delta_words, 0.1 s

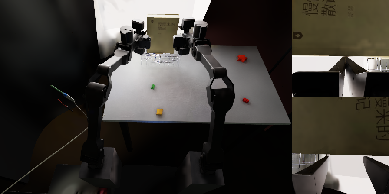R 177 608 818, -35 25 90, 1 -96 27, 54. L -8 610 832, 49 9 87, -1 99 -10, 0. Camera 852, 0 83 55, 100 0 0

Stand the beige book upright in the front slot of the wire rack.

R left 12 down 12 near 3 ccw 2 close 1 L right 12 down 12 near 6 cw 2
